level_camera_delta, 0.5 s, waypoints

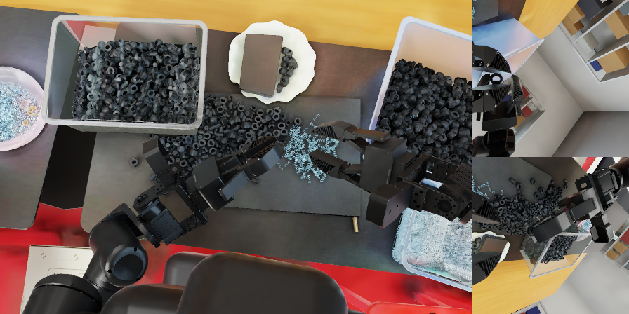R 142 808 162, -76 50 41, 1 -62 79, 40. L 63 803 152, 86 -18 48, 18 -77 -61, 15. Camera 1007, 0 99 17, 100 0 0

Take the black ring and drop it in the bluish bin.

R472504495500499500501 L500500500500500500493
